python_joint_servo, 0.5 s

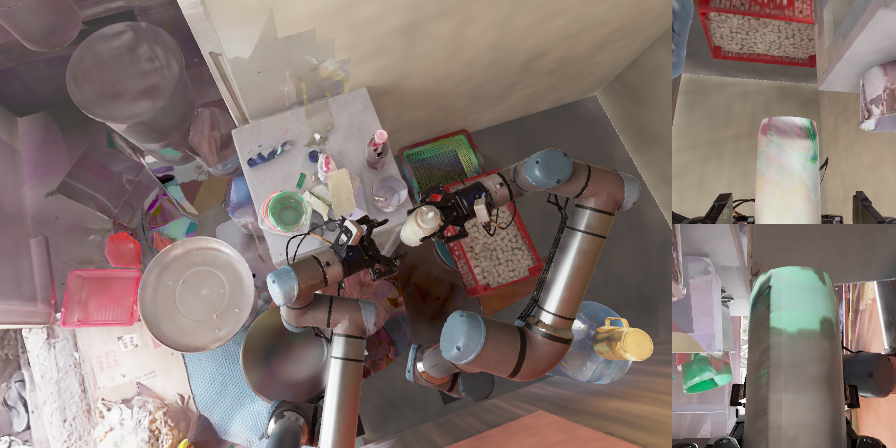R joints 56 -78 54 12 -40 -169, 436 -114 801, -8 99 -13, -100 -8 1, 64. L joints 65 -99 101 -152 -142 25, 430 -67 774, 14 -94 -30, 99 15 0, 87. Camera 266 142 1705, 25 -9 -96, -31 -95 0
right.servo_j([0.970, -1.367, 0.943, 0.203, -0.700, -2.954])
right.gripper.move(0.064)
left.servo_j([1.129, -1.736, 1.761, -2.649, -2.479, 0.434])
left.gripper.move(0.087)

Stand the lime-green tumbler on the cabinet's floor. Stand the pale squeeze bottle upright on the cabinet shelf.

right.gripper.move(0.025)
left.servo_j([1.148, -1.743, 1.760, -2.628, -2.496, 0.449])
left.gripper.move(0.086)
